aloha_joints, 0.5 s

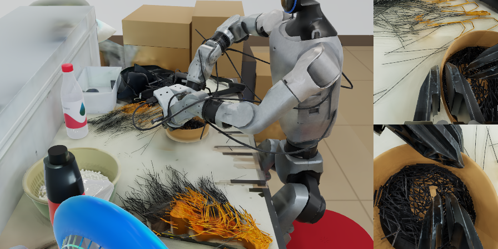R joints -47 -66 66 -7 68 29 4, 292 -137 27, 41 40 -82, 70 -72 0, 4. L joints -57 9 -45 31 -30 39 -26, 334 -114 40, 24 -75 -62, -90 -41 15, 6. Camera 367 914 612, -8 -87 -49, -100 9 0
[-1.002, 0.157, -0.783, 0.542, -0.522, 0.685, -0.460, 0.07, -0.828, -1.148, 1.144, -0.123, 1.186, 0.513, 0.061, 0.05]

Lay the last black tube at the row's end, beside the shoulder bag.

[-1.002, 0.157, -0.783, 0.542, -0.522, 0.685, -0.460, 0.05, -0.826, -1.128, 1.144, -0.118, 1.183, 0.514, 0.048, 0.03]
